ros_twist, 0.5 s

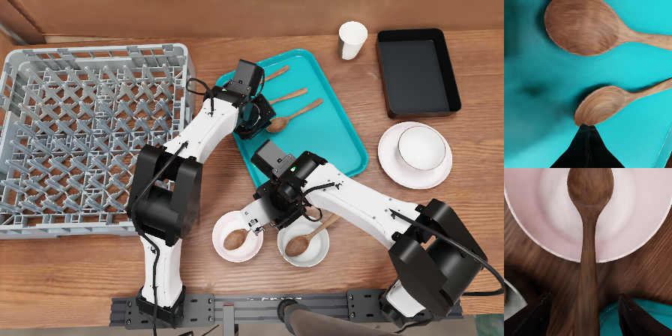R 206 16 64, -10 29 -95, 81 58 9, 45. L 445 19 55, 24 -37 -90, 44 -78 44, 0. Camera 24 36 891, 34 2 -94, -2 -100 -3

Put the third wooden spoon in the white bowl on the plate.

right_twist: {linear: {x: 0.150, y: -0.086, z: 0.122}, angular: {x: 0.01, y: -0.07, z: -0.03}}
right_gripper: {position: 0.052}
left_twist: {linear: {x: 0.000, y: 0.000, z: 0.000}, angular: {x: 0.00, y: 0.00, z: 0.00}}
left_gripper: {position: 0.000}
